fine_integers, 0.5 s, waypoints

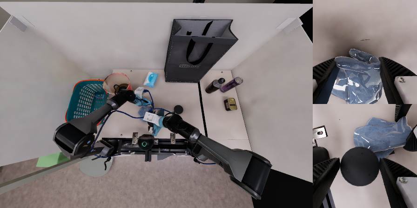R 167 3 86, 10 44 -89, 95 -30 -3, 74. L 293 52 40, 5 -35 -93, -20 -92 34, 70. Camera 110 -25 690, 28 0 -96, 1 -100 0
16700,291,8641,-22583,-16503,-5014,7378,29342,5176,3961,27702,-2628,1158,7018

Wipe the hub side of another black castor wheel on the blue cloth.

16905,468,8414,-22558,-16654,-5279,5485,29453,5365,3385,27805,-2620,1009,4512
